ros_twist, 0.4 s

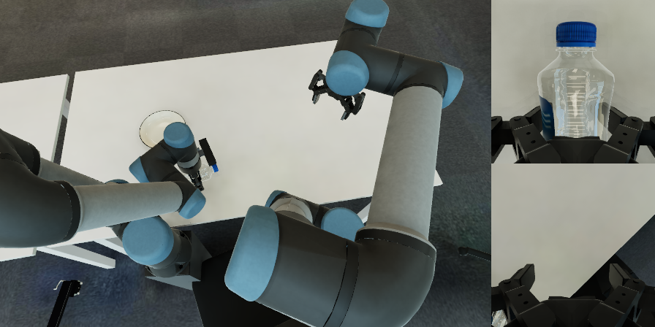R 326 -252 311, -3 1 -100, -66 -75 1, 85. L 258 173 26, 0 1 -100, -93 -37 0, 55. Camera -165 -5 954, 45 0 -89, -4 -100 -2

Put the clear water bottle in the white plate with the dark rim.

right_twist: {linear: {x: 0.000, y: 0.000, z: 0.000}, angular: {x: 0.00, y: 0.00, z: 0.00}}
right_gripper: {position: 0.085}
left_twist: {linear: {x: 0.113, y: 0.075, z: 0.139}, angular: {x: 0.00, y: 0.00, z: 0.00}}
left_gripper: {position: 0.015}
